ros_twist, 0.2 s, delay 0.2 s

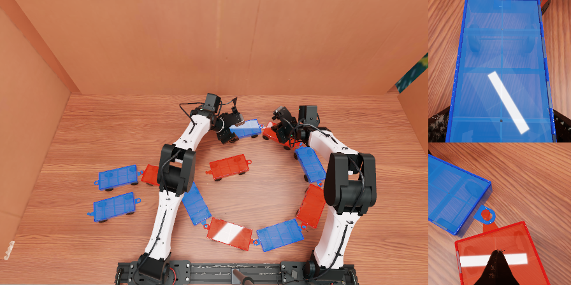R 540 -179 60, 53 48 -70, 67 -74 0, 0. L 538 -12 36, 16 -66 -73, -97 -24 0, 71. Camera 17 54 890, 48 2 -88, 1 -100 -2

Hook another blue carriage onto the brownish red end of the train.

right_twist: {linear: {x: 0.000, y: 0.000, z: 0.000}, angular: {x: 0.00, y: 0.00, z: 0.00}}
right_gripper: {position: 0.000}
left_twist: {linear: {x: 0.010, y: -0.003, z: -0.001}, angular: {x: -0.04, y: -0.04, z: -0.02}}
left_gripper: {position: 0.062}
